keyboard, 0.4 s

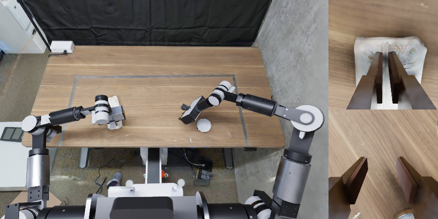R 117 1023 463, -39 91 14, 56 11 82, 33. L -260 1072 431, 1 100 1, -97 1 -25, 6. Camera 1098, 1 90 44, 100 -2 0

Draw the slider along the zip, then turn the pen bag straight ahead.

R> d106 r12 s5 k8 e12 l14 x4 L> a12 f1 s4 e12 x4
